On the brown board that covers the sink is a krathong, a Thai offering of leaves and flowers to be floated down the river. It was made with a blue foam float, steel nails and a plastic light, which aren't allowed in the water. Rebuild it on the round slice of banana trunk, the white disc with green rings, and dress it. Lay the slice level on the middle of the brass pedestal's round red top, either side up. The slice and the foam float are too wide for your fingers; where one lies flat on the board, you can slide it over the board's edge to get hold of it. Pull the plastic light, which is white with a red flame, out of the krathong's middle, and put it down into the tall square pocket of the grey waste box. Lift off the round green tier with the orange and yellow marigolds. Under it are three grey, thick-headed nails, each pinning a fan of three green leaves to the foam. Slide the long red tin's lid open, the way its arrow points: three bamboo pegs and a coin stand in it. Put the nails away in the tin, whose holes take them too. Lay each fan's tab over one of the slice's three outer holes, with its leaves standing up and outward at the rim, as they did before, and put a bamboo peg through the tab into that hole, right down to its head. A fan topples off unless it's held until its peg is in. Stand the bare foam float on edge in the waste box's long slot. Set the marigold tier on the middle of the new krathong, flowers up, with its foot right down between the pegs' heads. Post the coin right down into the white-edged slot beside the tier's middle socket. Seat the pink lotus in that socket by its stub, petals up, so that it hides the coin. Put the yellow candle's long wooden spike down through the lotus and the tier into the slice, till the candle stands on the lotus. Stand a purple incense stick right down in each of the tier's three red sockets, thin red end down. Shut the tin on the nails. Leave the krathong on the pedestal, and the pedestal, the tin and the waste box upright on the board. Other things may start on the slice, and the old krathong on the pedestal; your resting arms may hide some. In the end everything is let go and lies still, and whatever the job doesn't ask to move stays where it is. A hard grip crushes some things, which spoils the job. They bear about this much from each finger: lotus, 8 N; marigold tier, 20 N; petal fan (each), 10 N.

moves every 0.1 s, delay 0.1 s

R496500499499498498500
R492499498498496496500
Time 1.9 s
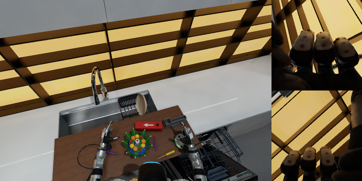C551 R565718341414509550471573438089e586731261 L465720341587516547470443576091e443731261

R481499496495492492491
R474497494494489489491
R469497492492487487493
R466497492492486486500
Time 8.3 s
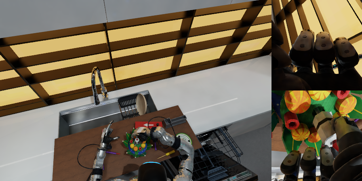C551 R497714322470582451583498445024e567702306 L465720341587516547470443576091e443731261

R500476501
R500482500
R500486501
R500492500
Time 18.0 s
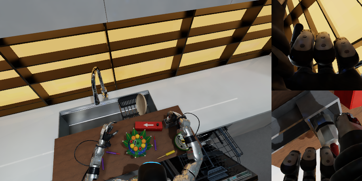C551 R555731368441581496492489401036e579705299 L468707339588523541480439576043e438724262

R500485500 L516504493507511519500
R501480500 L517506493507511520500
R501482500 L517506494507511520500
R502487500 L517507494506511520500
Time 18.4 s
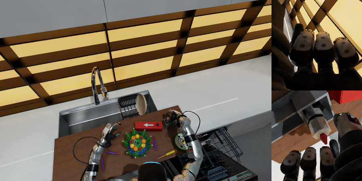C551 R554725368441580496493490401036e578703300 L474707337586539532505430571043e437722265

R503494500 L517507494506511520500
R504497500 L517508493506511519500
R504500500 L516508493507511519500
R504500500 L516507493506511519500
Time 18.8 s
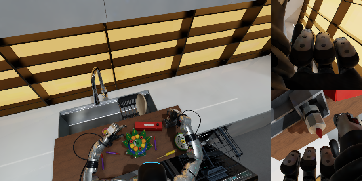C551 R554723368441580495493489401036e578701300 L480710334579556524531428562043e436720269

R503500500 L516507494506511519500
R503500500 L516507494506511519500
L516508494506511519500
L516507494506510519500
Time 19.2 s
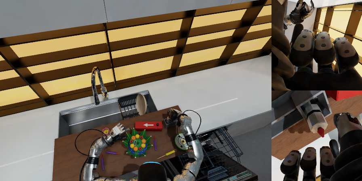C551 R555723368441580496492489401036e578701300 L486712331568571519556434550043e437717274

L516507494506510519500
L516507494506511519500
L516507493506511519500
L516507494506511519500
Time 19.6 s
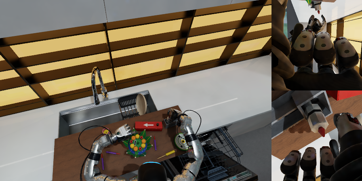C551 R555723368441581496492489401036e578701300 L492714329552584518576445535043e437714279

L517507493506511519500
L517507494506511519500
L517508493506511519500
L517507494506511518500
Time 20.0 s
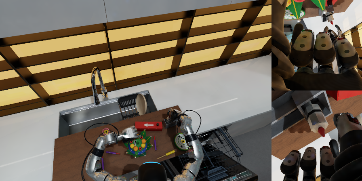C551 R555723368441581496492489401036e578701300 L498715327534592519591463519043e439711285

L516507494505510518500
L514506495505509516500
L511505496504507512500
L509504498503505510500
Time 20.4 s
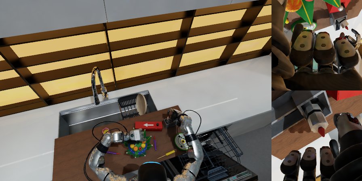C551 R555723368441581496492489401036e578701300 L503717324517596523598482504043e443708292

L508503498502504509500
L508502499503504508500
L507501499502504507500
L505500500502502504500
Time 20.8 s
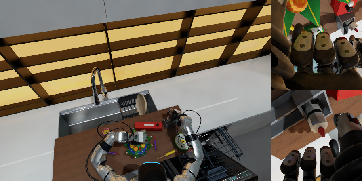C551 R555723368441581496492489401036e578701300 L506719323508596526600493497043e446706295

L504500500502502504500
L505499500502502505500
L505499501502502504500
L503498502
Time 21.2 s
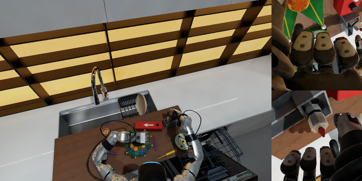C551 R555723368441581496492489401036e578701300 L507719322503596528600499493043e447705297

L501498502
L501497503
L501497502
L501497502
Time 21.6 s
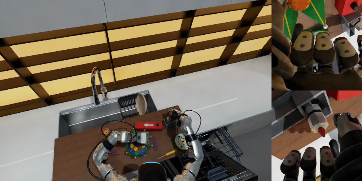C551 R555723368441581496492489401036e578701300 L508719322502596528600500492043e448705297

L500498502
L500498502
hold
hold
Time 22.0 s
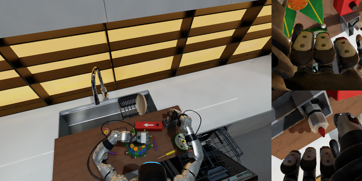C551 R555723368441581496492489401036e578701300 L508719323502596528600500493043e448704297

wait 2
L501502500
L501504501
L501508503
L501512504
L500514504500500500492
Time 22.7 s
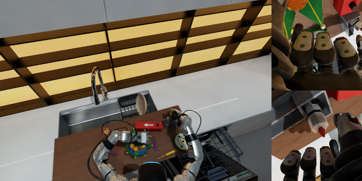C551 R555723368441581496492489401036e578701300 L508720323502596528600500493043e449705298

L500514504500500500492
L499510503
L499508503500500500495
L499508502500500500495
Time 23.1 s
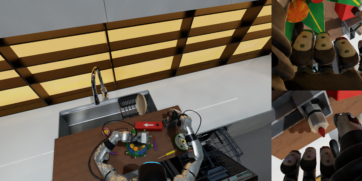C551 R555723368441581496492489401036e578701300 L508724324502596528600500493034e449708298

L500506502
L500504501
L500502500501500500491
L499501500500500500491
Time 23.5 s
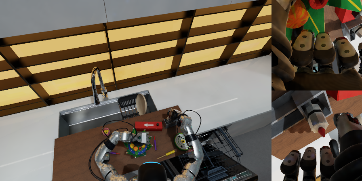C551 R555723368441581496492489401036e578701300 L508726325502596528600500493028e449709297

L499501500500500500484
L499501500500500500491
L500501499500500500491
L500497500500500500491
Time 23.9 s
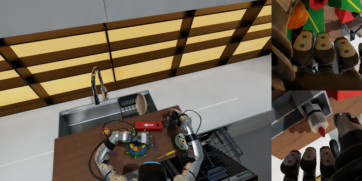C551 R555723368441581496492489401036e578701300 L508726325502596528600500493026e449709297

L499494500
L500494499
L501495499
L501497499
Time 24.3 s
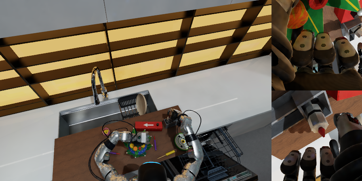C551 R555723368441581496492489401037e578701300 L508725325502596528600500493026e449708298

L501497500
L501498500
L501498500
hold
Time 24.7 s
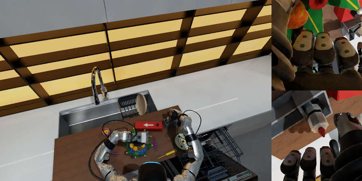C551 R555723368441581496492489401037e578701300 L508725325502596528600500493026e449708298

hold
hold
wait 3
L501499501
hold
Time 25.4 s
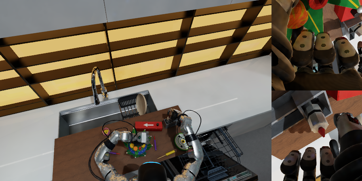C551 R555723368441581496492489401037e578701300 L508725325502596528600500493026e449708298

hold
L500499499
L500497499
L500493499
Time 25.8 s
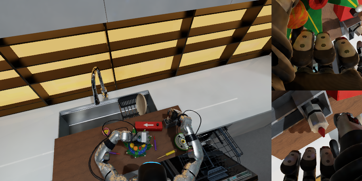C551 R555723368441581496492489401037e578701300 L509724325502596528600500493026e450707298

L500490500
L499487501501499500490
L498486501
L494483504503495498490
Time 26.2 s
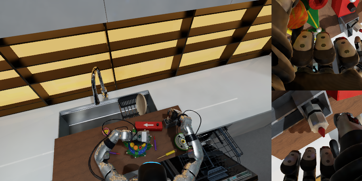C551 R555723368441581496492489401037e578701300 L509720325502596529600500493026e449705298

L491480506506492495490
L486475510510487493490
L485472511513485491490
L483471514515483490490
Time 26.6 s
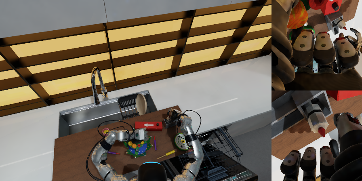C551 R555723368441581496492489401037e578701300 L505713328504593536600494504026e446703295

L483470514516484490490
L479471514515483491490
L476473513513482491490
L468481510509482492490
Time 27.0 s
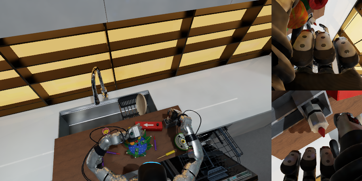C551 R555723368441581496492489401037e578701300 L498704332506586551596481522026e440703289

L462487507505482492490
L467490504503485495490
L468491502502487495490
L465493500501487494490
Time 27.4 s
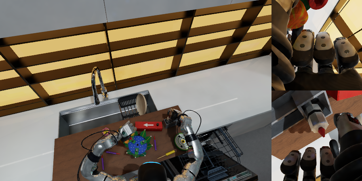C551 R555723368441581496492489401037e578701300 L486701334501583555588472540026e435703280

L461496500500486495490
L460494501501485495490
L459494501501485495490
L460496500500485496490
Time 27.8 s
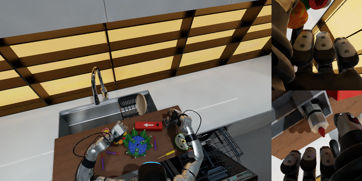C551 R555723368441581496492489401037e578701300 L474701334498585553578468554026e433705272

L461503498498487497490
L461510497497488499490
L463515496496489500490
L465519496495490502490
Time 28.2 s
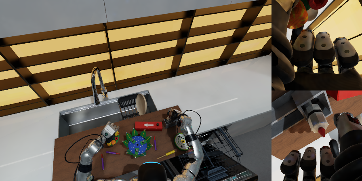C551 R555723368441581496492489401037e578701300 L461704333494587549567467567026e432709267

L466524495494491503490
L466528494493492504490
L475521495494494504490
L476521495494494504490
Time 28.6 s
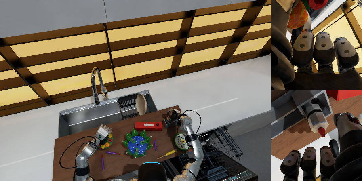C551 R555723368441581496492489401037e578701300 L450711332489590542560472575026e433712263

L474525494493493504490
L468531492492492504490
L476522494494495504490
L476522494494495504490
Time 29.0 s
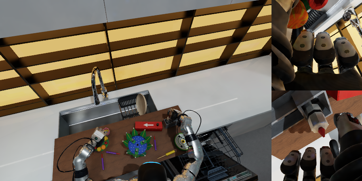C551 R555723368441581496492489401037e578701300 L441720330484593534555480581026e433714261

L474525493493494504490
L469531492491493504490
L476523493493495503490
L478524493493495503490
